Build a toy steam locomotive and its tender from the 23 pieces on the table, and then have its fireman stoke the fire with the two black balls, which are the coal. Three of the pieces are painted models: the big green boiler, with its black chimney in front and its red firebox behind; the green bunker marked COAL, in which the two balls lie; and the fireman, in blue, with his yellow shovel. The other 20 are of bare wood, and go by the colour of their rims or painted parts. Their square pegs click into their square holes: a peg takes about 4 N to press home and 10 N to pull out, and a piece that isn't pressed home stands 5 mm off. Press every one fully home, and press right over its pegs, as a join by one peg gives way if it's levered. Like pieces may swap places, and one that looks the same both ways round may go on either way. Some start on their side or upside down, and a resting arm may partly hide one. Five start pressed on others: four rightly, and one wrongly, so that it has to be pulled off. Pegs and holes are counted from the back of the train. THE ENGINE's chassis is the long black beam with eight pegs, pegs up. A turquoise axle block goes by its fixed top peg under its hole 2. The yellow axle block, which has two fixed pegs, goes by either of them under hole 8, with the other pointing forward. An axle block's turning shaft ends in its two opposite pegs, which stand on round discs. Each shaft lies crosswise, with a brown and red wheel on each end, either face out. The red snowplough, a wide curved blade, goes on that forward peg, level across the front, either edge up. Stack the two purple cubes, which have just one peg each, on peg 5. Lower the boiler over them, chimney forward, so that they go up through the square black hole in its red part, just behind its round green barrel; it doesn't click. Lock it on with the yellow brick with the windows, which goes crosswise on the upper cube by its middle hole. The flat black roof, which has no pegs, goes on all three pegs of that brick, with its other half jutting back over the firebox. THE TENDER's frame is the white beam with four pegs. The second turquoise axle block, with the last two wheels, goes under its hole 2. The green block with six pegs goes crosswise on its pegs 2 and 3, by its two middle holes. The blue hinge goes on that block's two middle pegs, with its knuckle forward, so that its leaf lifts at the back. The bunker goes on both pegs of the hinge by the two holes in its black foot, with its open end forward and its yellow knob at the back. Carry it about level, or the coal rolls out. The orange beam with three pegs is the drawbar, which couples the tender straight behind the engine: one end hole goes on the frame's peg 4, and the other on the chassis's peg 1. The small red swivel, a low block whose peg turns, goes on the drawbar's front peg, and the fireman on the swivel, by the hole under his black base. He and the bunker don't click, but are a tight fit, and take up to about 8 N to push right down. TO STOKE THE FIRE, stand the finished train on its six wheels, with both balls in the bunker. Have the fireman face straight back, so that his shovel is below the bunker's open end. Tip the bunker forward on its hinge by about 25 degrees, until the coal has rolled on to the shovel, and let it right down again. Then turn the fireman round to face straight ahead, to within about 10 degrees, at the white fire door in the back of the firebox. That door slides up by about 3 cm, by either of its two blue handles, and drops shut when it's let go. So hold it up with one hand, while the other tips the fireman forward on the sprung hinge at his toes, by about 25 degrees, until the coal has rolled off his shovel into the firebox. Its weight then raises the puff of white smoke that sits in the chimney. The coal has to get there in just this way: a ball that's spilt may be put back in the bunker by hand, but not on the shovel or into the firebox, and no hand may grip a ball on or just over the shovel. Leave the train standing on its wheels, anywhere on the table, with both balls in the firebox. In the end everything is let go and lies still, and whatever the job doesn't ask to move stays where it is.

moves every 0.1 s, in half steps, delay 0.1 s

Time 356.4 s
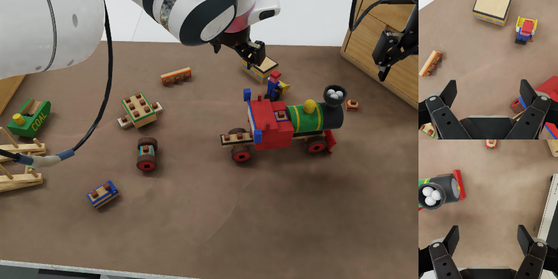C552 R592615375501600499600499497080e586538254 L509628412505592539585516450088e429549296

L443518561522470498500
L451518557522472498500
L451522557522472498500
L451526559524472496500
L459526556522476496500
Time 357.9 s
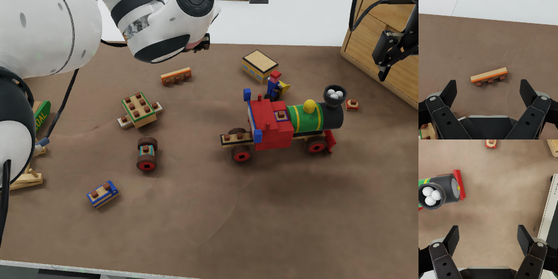C552 R592615375501600499600499497080e586538254 L472641439478575562597514518088e431554302

L494580539533476487500
L507578530527484489500
L516570525521492492500
L520556520518496494500
L526544518514502497500
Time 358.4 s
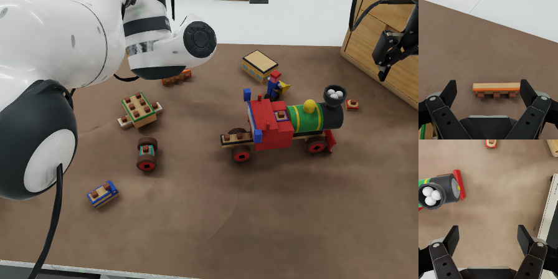C552 R592615375501600499600499497080e586538254 L465653444469566568592504538088e438559306

L530536517510506499500
L532532517508510499500
L532530517506512499500
L532530515504512502500
L531530513504512502500
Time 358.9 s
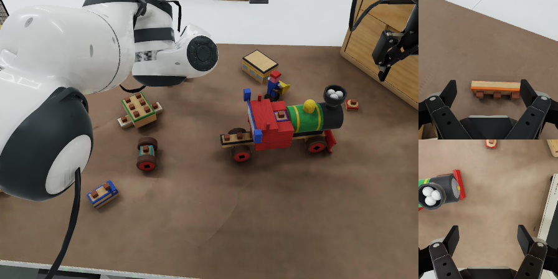C552 R592615375501600499600499497080e586538254 L465658444467564569591501542088e440562307

L533530513504514502500
L533526513504514502500
L533520513504514502500
L533516513504512502500
L533512513504512502500
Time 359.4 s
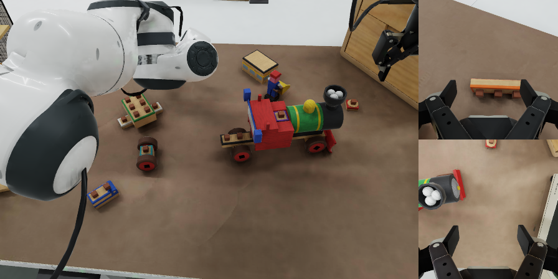C552 R592615375501600499600499497080e586538254 L464661444468564569591501541088e441563308

L533512513504512502500
L533512511504512502500
L527512510504510502500
L519510506502506500500
L509504505
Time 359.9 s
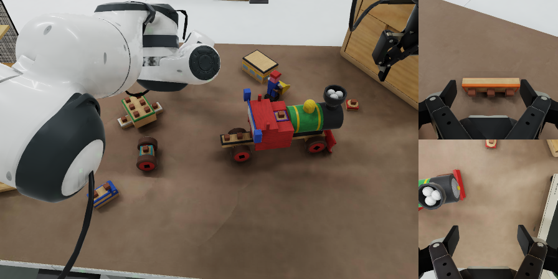C552 R592615375501600499600499497080e586538254 L468662445470563572593501538088e443565308

L502498504
L498496502
L496496498
L498498496
L498500496
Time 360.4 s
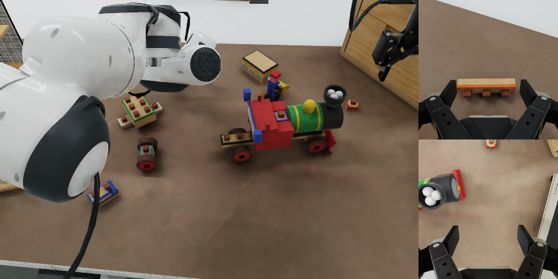C552 R592615375501600499600499497080e586538254 L469662446471563572593501537088e444566309

L498500496
L498500496
L498500496
L498500496
L498500496
L497518494
L499534494
L499536494
L500542496
L502540498
L502538500
L500534502
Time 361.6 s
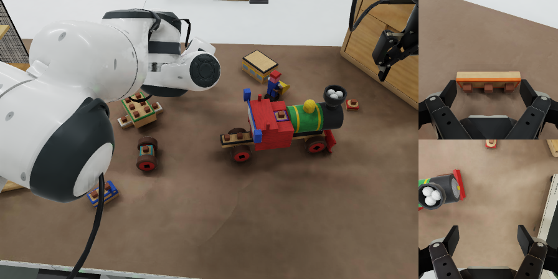C552 R592615375501600499600499497080e586538254 L468668445471564571593501537088e444567310

L500530504
L501524506
L503522508
L503518508
L503518510
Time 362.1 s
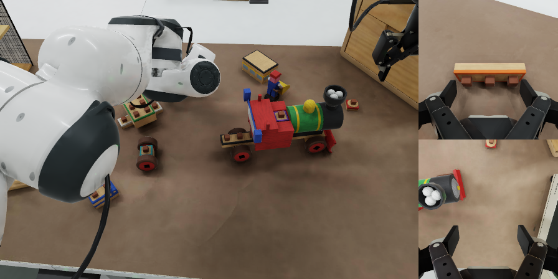C552 R592615375501600499600499497080e586538254 L468672444471564571593501537088e445569311

L503514510
L503510512
L503506512
L503502512
L503502512
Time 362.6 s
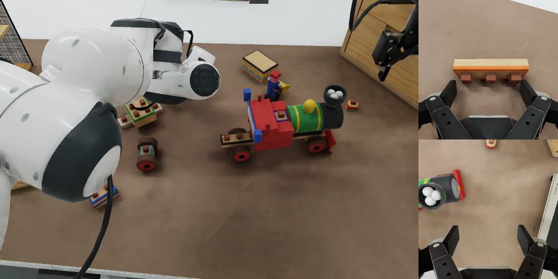C552 R592615375501600499600499497080e586538254 L468674444471565571593501537088e446570311

L505502512
L505502510
L505502508
L504502504
hold
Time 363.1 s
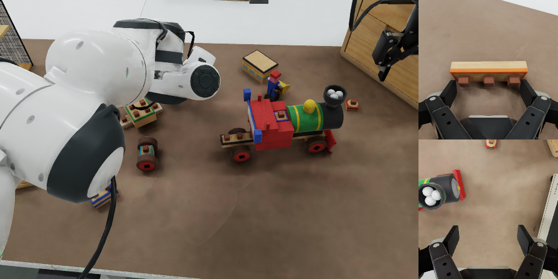C552 R592615375501600499600499497080e586538254 L468674445471563572593501537088e446571312

hold
hold
hold
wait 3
L500498498500500500460
L500498498500500500460
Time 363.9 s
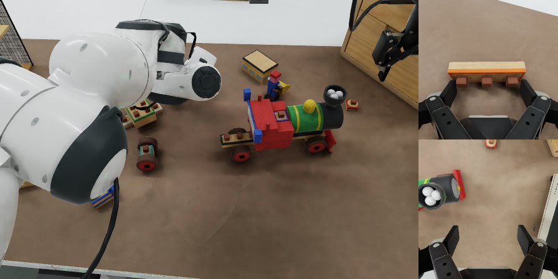C552 R592615375501600499600499497080e586538254 L469674446471563572593501537087e447571312

L500498498500500500460
L498500498498500500460
L498500498498500500460
L498500498498500500460
hold
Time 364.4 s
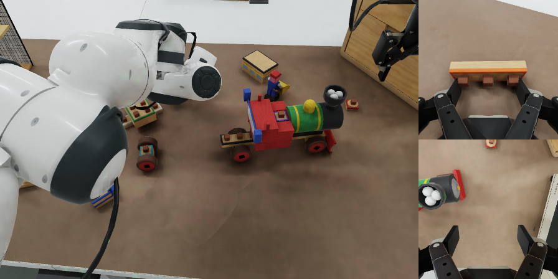C552 R592615375501600499600499497080e586538254 L469674446471563572593501537077e447571312

hold
hold
hold
hold
hold
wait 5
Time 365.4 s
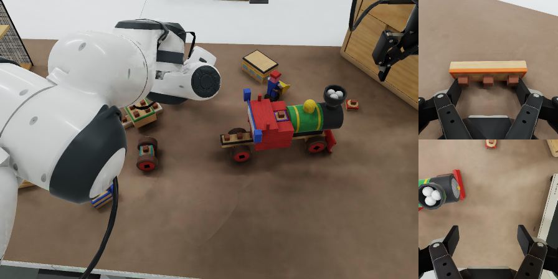C552 R592615375501600499600499497080e586538254 L469674446471563572593501537077e447571312

hold
hold
hold
hold
L500470496500498496490
L500440496497498492490
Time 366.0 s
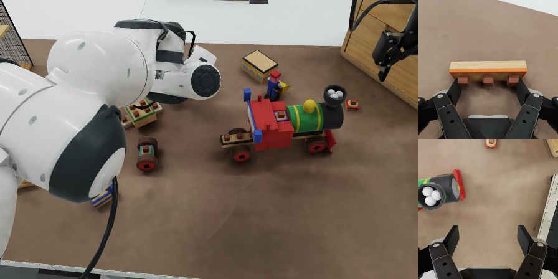C552 R592615375501600499600499497080e586538254 L469674446471563572593501537077e446571312

L499436494494494478490
L499446490489490467490
L497464484484488459490
L500482482484488455490
L504490482482486453490
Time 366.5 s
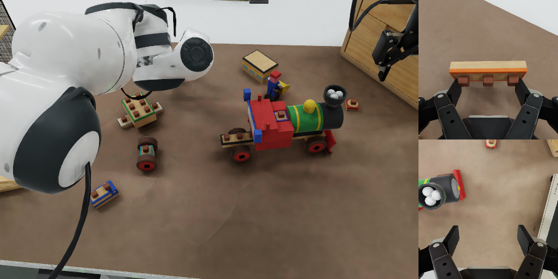C552 R592615375501600499600499497080e586538254 L470665446478571567590488542077e440565311

L508494479482486453490
L512496479482484455490
L512496479482484455490
L512496477480484458490
L510498477478482458490
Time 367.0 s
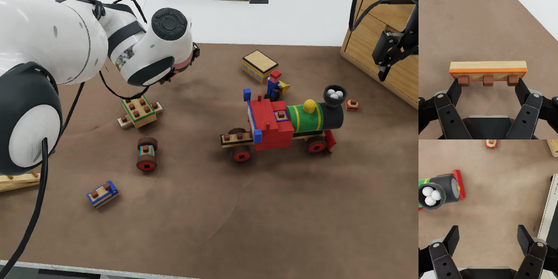C552 R592615375501600499600499497080e586538254 L471662442494583555578469554077e430560312

L508498477478482458490
L506502477476480460490
L504504476474478462490
L504506474473478464490
L506508473471478465490
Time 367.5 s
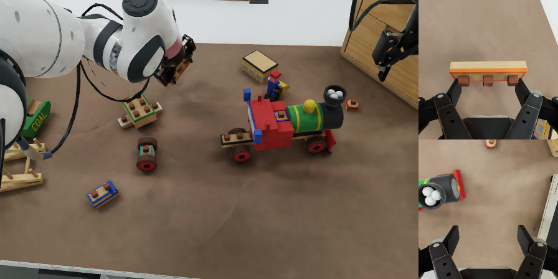C552 R592615375501600499600499497080e586538254 L474660439513589544561458567077e421558313

L506508473469478465490
L504510476467478467490
L502510478467478467490
L502510482465476467490
L505510486465476467490
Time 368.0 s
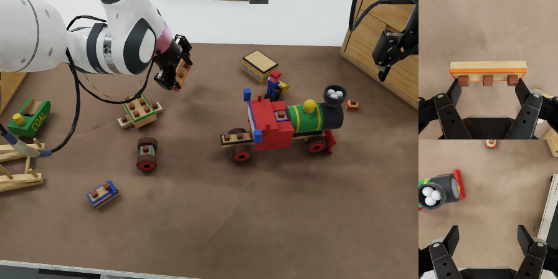C552 R592615375501600499600499497080e586538254 L477660433530591530542460581077e415557314

L505510489463476467490
L508512495463478467490
L508516499461478467490
L509518505461478467490
L509522507459478470490
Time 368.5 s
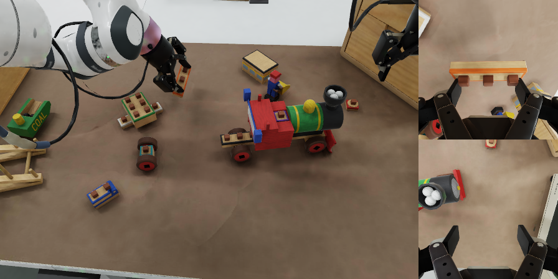C552 R592615375501600499600499497080e586538254 L478659428545588515524472593077e410558315

L507522511459478470490
L507522513457476470490
L507522515455476470490
L504530518464480479490
L502536522475484486490
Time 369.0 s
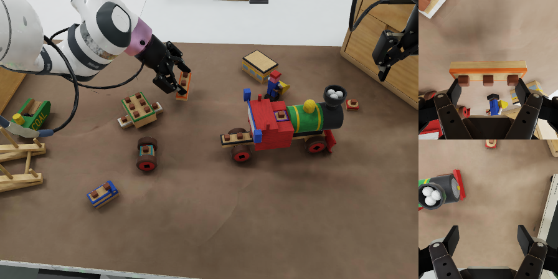C552 R592615375501600499600499497080e586538254 L479660425559580501511490599077e406561320

L502540522483488494490
L502538520488490497490
L500536518490492499490
L498536518490492499490
L496536518492492499490
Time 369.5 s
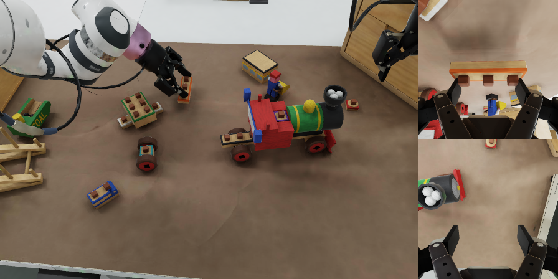C552 R592615375501600499600499497080e586538254 L480663426563578498509495599077e404565323

L496532520492492499490
L496526520492492499490
L496522522494492501490
L496520520494492501490
L496522520494492501490
